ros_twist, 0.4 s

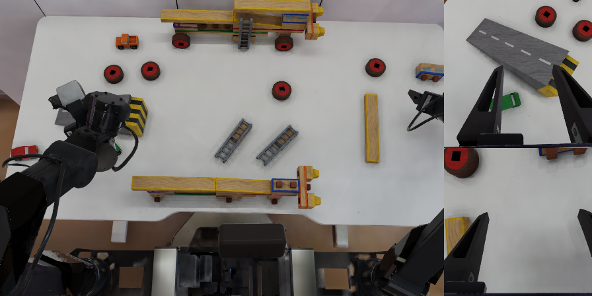R 438 -491 69, 70 1 -72, -17 -97 -18, 85. L 328 304 203, 68 34 -65, 48 -88 5, 47. Camera -1 33 954, 32 0 -95, 0 -100 0

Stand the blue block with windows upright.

right_twist: {linear: {x: 0.039, y: -0.059, z: -0.035}, angular: {x: -0.29, y: -0.08, z: 0.10}}
right_gripper: {position: 0.085}
left_twist: {linear: {x: 0.000, y: 0.000, z: 0.000}, angular: {x: 0.00, y: 0.00, z: 0.00}}
left_gripper: {position: 0.047}
